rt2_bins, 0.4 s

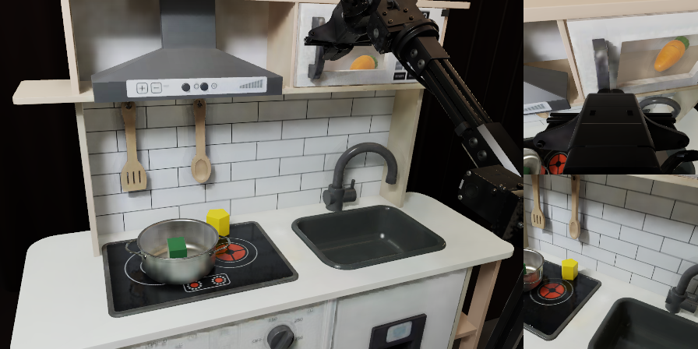R 357 -31 326, 86 -20 -47, -22 -98 1, 0. Camera -199 332 394, 84 -39 -37, -41 -91 4

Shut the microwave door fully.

0 115 130 125 127 126 128 255
